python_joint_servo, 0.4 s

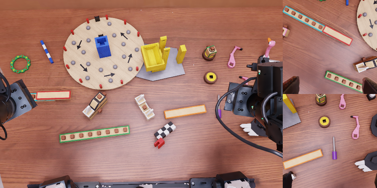R joints 7 64 85 -80 12 13, 236 -258 323, 53 -15 -84, -19 -98 5, 82. L joints 13 69 93 -86 -5 -14, 230 320 335, 44 19 -88, 46 -89 3, 62. Camera 48 24 895, 32 -2 -95, -3 -100 1
right.servo_j([0.122, 1.110, 1.488, -1.402, 0.202, 0.231])
right.gripper.move(0.082)
left.servo_j([0.221, 1.209, 1.631, -1.501, -0.095, -0.237])
left.gripper.move(0.062)

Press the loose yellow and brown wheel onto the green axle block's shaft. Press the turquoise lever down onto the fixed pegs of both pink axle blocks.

right.servo_j([0.060, 1.185, 1.320, -1.239, 0.129, 0.150])
left.servo_j([0.318, 1.278, 1.544, -1.418, -0.079, -0.334])
left.gripper.move(0.061)
